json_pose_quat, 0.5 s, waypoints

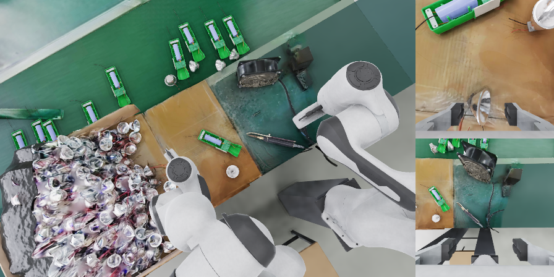R 325 -205 296, -3 0 -100, -1 -100 0, 78. L 383 234 37, -1 0 -100, -99 -14 1, 57. Camera 295 186 1248, 13 -7 -99, -51 -86 -1
{"right": {"position": [0.325, -0.205, 0.296], "rotation": [0.002, -1.000, 0.006, 0.014], "gripper": 0.078}, "left": {"position": [0.383, 0.234, 0.037], "rotation": [0.004, 0.753, -0.658, -0.001], "gripper": 0.057}}

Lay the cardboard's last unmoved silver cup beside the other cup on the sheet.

{"left": {"position": [0.392, 0.233, 0.025], "rotation": [0.000, 0.762, -0.648, 0.001], "gripper": 0.042}}
